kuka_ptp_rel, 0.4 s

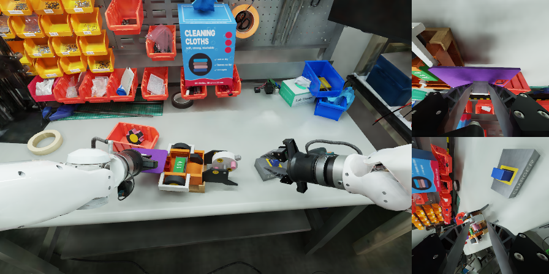R joints 75 -68 -111 -123 -150 27 27, 458 -196 144, 64 51 -58, -50 -29 -81, 32. L joints 126 55 -109 -114 36 0 -20, 562 167 95, 70 -14 -70, 19 98 0, 28. Camera 96 17 658, 68 -8 -73, -12 -99 0

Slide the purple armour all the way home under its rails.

R: GRIP(31.9)
L: PTP_REL {A1 0.29, A2 0.77, A3 -0.98, A4 -0.54, A5 -0.92, A6 0.53, A7 -1.00}
L: GRIP(0.0)
